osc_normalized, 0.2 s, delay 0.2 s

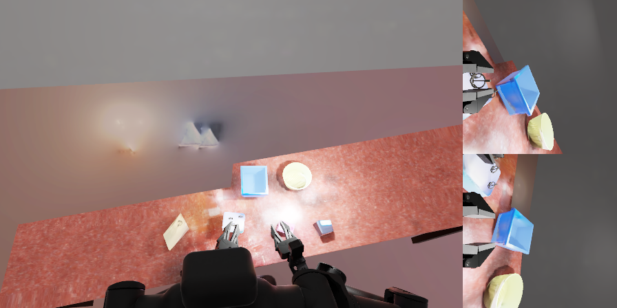R 271 -224 168, 91 28 -31, 29 -96 0, 33. L 295 -48 107, 92 -33 -20, -38 -88 -29, 22. Camera 37 -30 1344, 43 -2 -90, -6 -100 0

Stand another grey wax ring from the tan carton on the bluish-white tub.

[0.000, 0.000, 0.000, 0.000, 0.000, 0.000, 0.36, 0.018, -0.021, -0.016, -0.138, -0.056, 0.140, 0.66]
